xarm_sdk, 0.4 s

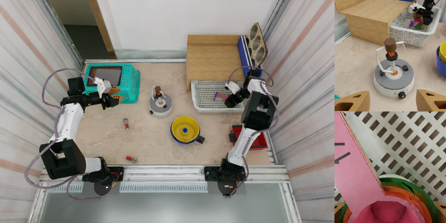R 414 -398 35, 23 23 -95, 67 -74 -1, 66. L 321 207 246, 41 -87 -29, -90 -43 1, 38. Camera -168 -28 960, 48 1 -88, 0 -100 -1
right.set_servo_cartesian([414.3, -398.3, 34.9, -179.1, -19.1, 42.2])
right.set_gripper_position(606)
left.set_servo_cartesian([320.9, 206.7, 245.9, 177.3, -73.0, -62.1])
left.set_gripper_position(347)

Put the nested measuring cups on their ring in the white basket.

right.set_servo_cartesian([413.5, -398.6, 32.8, -179.4, -18.7, 42.2])
right.set_gripper_position(717)
left.set_servo_cartesian([320.9, 206.7, 245.9, 177.5, -73.0, -62.3])
left.set_gripper_position(352)
